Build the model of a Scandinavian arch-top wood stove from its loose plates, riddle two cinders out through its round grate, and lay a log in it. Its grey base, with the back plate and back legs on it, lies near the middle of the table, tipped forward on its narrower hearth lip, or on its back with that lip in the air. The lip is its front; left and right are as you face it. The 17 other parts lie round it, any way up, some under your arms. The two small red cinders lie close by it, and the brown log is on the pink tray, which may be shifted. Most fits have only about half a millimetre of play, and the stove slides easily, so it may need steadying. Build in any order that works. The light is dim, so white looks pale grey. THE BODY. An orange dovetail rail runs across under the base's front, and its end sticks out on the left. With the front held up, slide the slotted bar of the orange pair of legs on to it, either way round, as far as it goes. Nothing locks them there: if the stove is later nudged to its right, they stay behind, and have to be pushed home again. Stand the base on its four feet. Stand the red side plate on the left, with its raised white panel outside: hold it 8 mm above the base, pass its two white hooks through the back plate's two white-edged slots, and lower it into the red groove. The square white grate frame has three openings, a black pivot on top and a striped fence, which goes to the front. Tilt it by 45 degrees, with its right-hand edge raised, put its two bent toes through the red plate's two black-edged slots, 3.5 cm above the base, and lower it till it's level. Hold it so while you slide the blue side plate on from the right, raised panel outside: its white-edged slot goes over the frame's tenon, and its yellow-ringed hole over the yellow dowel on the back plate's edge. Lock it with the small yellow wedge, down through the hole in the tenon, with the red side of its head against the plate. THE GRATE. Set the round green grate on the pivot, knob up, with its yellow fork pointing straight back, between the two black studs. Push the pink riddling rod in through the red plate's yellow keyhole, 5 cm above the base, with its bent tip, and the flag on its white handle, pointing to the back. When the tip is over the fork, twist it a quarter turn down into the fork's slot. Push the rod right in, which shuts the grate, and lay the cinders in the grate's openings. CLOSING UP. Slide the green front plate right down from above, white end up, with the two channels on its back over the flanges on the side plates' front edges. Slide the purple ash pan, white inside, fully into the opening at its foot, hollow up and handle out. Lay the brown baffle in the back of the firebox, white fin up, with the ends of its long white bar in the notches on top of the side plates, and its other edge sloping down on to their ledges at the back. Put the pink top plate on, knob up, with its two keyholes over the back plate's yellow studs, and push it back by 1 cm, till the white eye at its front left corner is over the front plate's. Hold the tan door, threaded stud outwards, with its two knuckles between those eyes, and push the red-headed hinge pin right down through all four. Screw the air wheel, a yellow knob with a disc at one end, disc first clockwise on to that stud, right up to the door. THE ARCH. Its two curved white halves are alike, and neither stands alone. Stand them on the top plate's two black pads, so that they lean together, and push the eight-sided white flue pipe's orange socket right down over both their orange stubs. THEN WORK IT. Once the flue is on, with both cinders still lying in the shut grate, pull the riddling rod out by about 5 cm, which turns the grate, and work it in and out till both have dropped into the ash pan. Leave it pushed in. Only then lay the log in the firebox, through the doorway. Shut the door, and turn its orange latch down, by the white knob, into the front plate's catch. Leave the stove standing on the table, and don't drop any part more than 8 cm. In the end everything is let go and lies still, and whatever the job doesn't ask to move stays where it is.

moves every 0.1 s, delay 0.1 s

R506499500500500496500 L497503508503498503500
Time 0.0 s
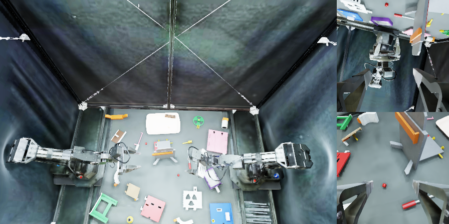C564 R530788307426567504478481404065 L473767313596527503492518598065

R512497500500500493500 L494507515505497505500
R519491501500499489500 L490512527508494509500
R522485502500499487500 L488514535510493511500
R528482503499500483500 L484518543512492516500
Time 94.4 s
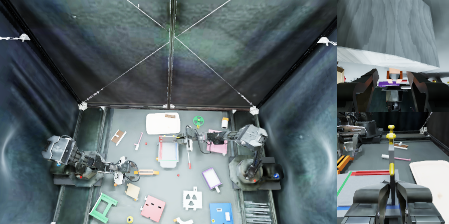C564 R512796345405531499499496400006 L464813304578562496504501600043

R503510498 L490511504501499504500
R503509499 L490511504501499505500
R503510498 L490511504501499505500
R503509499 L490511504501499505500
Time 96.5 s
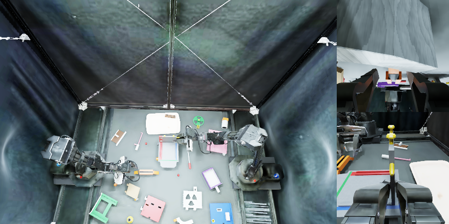C564 R512796345405531499499496400006 L463813305578563497503501600043

R503510498 L492510503501499503500
R503510498 L491510504501498504500
R503510498 L491510504501499504500
R503510498 L490511503501500505500
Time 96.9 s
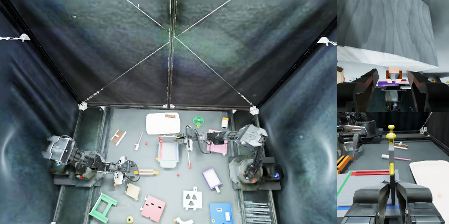C564 R512796345405531499499496400006 L464813305578563497503501600043

R503510498 L491511503501499504500
R503510498 L490512504501499505500
R503510498 L488514504501499505500
R503510498 L488514505501499505500
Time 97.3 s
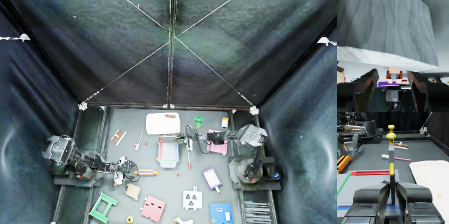C564 R512796345405531499499496400006 L463813304578563497504500600043

R503509499 L489514505502499505500
R503509498 L488513505501498505500
R503510498 L489512505501498505500
R503509499 L491510503501499504500
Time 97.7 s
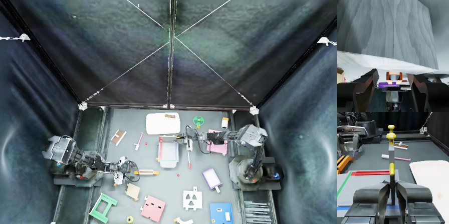C564 R512796345405531499499496400006 L463814305578563497504500600043

R503510498 L492508503501499503500
R503510498 L492508503501499503500
R503510498 L491509503501499504500
R503510498 L491510502501500504500
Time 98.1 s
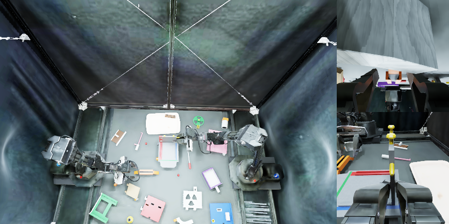C564 R512796345405531499499496400006 L464813305578563497503501600043

R503510498 L491510502501500504500
R503510498 L491510502501500504500
R503510498 L491510503501499504500
R503509499 L491510503501499504500
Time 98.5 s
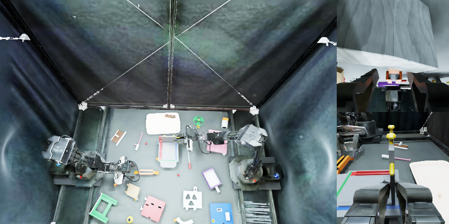C564 R512796345405531499499496400006 L464813305578563497503501600043

R503510498 L491510503501499504500
R503510498 L491510502501500504500
R503510498 L491510503501500504500
R503510498 L491510503501499504500
R503510498 L491510503501499504500
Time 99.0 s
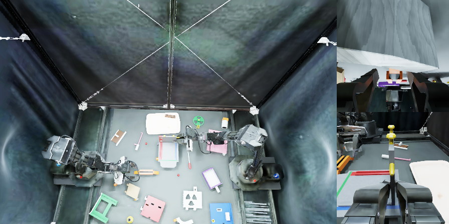C564 R512796345405531499499496400006 L464813304578563497504500600043

R503510498 L491510503501499504500
R503510498 L491510503501499504500
R503510498 L491510503501499504500
R503509498 L491510503501500504500
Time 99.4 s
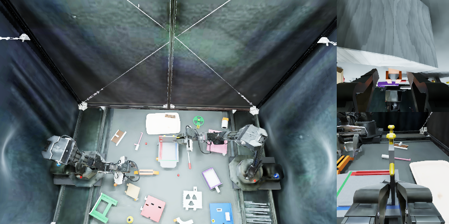C564 R512796345405531499499496400006 L464813305578563497503501600043

R503510498 L491510502501500504500
R503510498 L491510503501499504500
R503509499 L491510503501499504500
R503510498 L491510503501499504500
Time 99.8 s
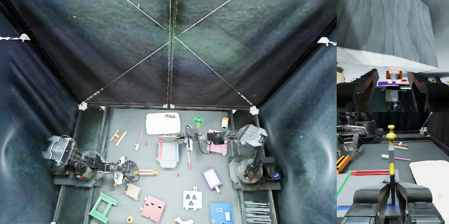C564 R512796345405531499499496400006 L464813305578563497503501600043

R503510498 L491510503501499504500
R503510498 L491510503501499504500
R503510498 L491510503501500504500
R503510498 L491510502501500504500
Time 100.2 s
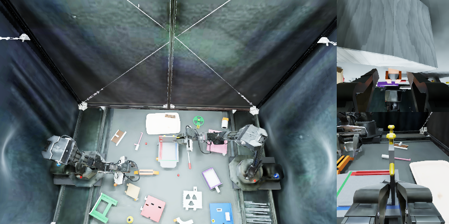C564 R512796345405531499499496400006 L464813305578563497503501600043

R503510498 L491510503501499504500
R503510498 L491510503501499504500
R503510498 L491510503501499504500
R503510498 L491510503501499504500
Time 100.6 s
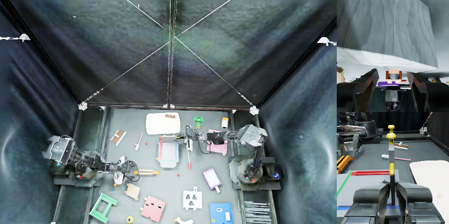C564 R512796345405531499499496400006 L464813305578563497503501600043

R503510498 L491510503501500504500
R503510498 L491510503501500504500
R503510498 L491510503501499504500
R503510498 L491510504501498504500
R503510498 L491510503501499504500
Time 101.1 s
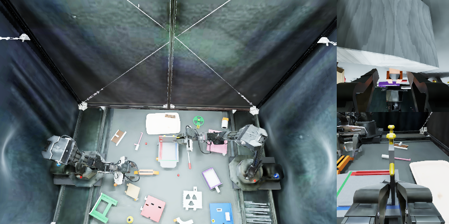C564 R512796345405531499499496400006 L464813305578563497503501600043

R503510498 L491510503501500504500
R503510498 L491510502501500504500
R503510498 L491510503501499504500
R503510498 L491510503501499504500
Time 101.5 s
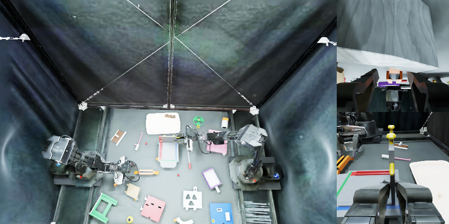C564 R512796345405531499499496400006 L464813304578563497504500600043

R503509498 L491510503501499504500
R503510498 L491510503501499504500
R503510498 L491510503501500504500
R503510498 L491510503501500504500
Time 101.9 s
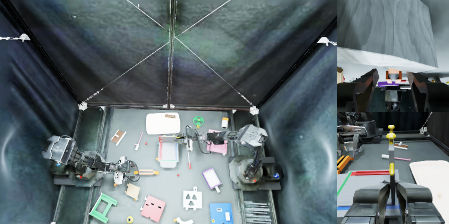C564 R512796345405531499499496400006 L464813305578563497503501600043

R503510498 L491510503501499504500
R503510498 L491510504501498504500
R503510498 L491510503501499504500
R503510498 L491510503501499504500
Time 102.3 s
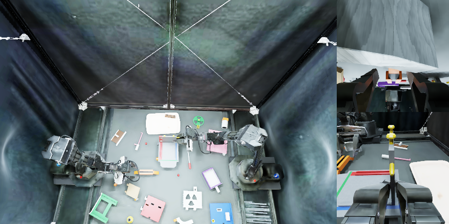C564 R512796345405531499499496400006 L464813305578563497503501600043

R503510498 L491511503501500504500
R503510498 L487507503501500504500
R503510498 L483502503501499504500
R503510498 L478496503501499505500
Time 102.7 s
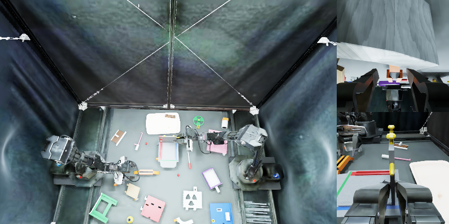C564 R512796345405531499499496400006 L463812305579562497503501600043

R503510498 L475493503501499505500
R503510498 L472489504498499506500
R503510498 L472486506494497507500
R503510498 L474483510493496510500
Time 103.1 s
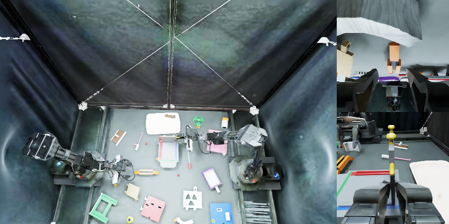C564 R512796345405531499499496400006 L458805305578562496504502600043

R503510498 L477482513493496513500
R503510498 L481479513496497519500
R503510498 L483477513498499523500
R503510498 L485479512501501526500
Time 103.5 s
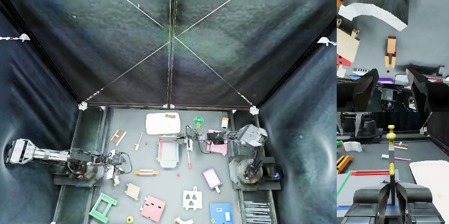C564 R512796345405531499499496400006 L450794308567574493500510599043

R503510498 L487481511502502527500
R503510498 L489485508502503528500
R503510498 L490487507502503529500
R503510498 L491488507502502529500
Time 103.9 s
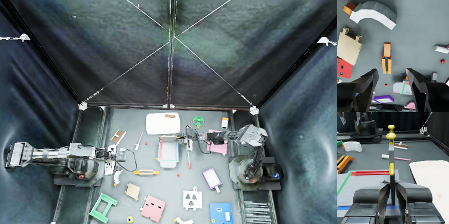C564 R512796345405531499499496400006 L445786312542591494501506600043

R503510498 L492489507502502529500
R503510498 L494492504502503525500
R503510498 L495494503502502522500
R503510498 L497497501501502518500
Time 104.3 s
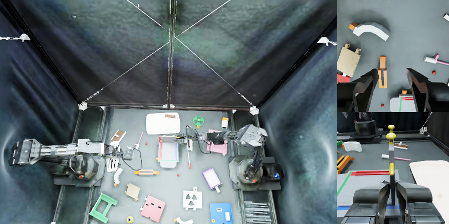C564 R512796345405531499499496400006 L442781314518598497501503600043

R503510498 L498498500501502515500
R503510498 L498500499500501512500
R503510498 L499501498500501510500
R503510498 L500503498500501507500
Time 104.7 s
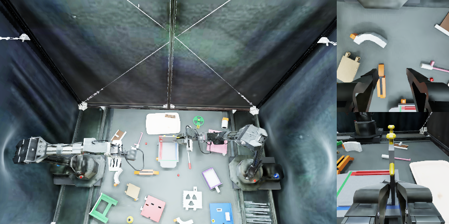C564 R512796345405531499499496400006 L440779315503600499503501600043

R503510498 L502505498499501505500
R503510498 L502506497499500504500
R503510498 L502506497499500503500
R503510498 L502505497499500503500
